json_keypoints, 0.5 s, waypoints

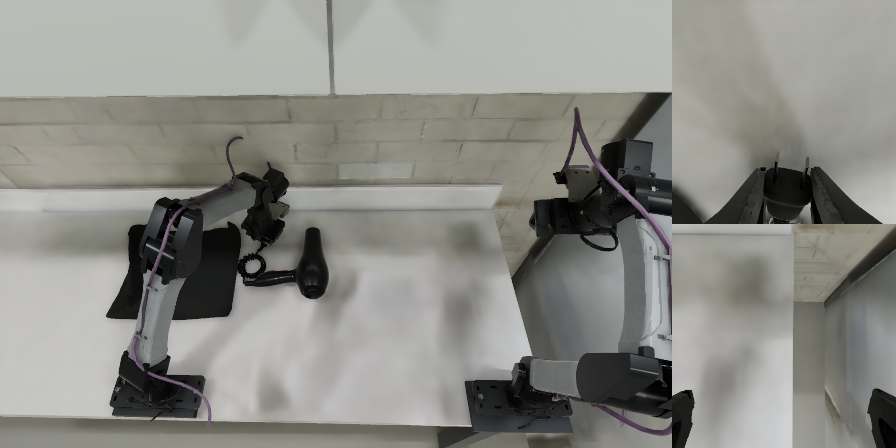R 275 -440 313, 46 0 -89, 2 -100 1, 90. L 410 210 24, 5 7 -100, -39 -92 -8, 22. Camera -173 -25 952, 57 3 -82, 2 -100 -2
{"right": {"points": [219.1, -440.0, 419.4, 273.5, -385.4, 312.4, 275.9, -494.9, 313.7]}, "left": {"points": [404.0, 201.9, 144.1, 401.8, 190.6, 22.8, 418.2, 228.8, 26.1]}}

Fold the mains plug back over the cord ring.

{"right": {"points": [219.0, -440.0, 419.4, 273.5, -385.3, 312.5, 275.9, -494.8, 313.8]}, "left": {"points": [368.6, 217.0, 155.1, 414.5, 196.5, 45.7, 421.9, 215.0, 47.1]}}
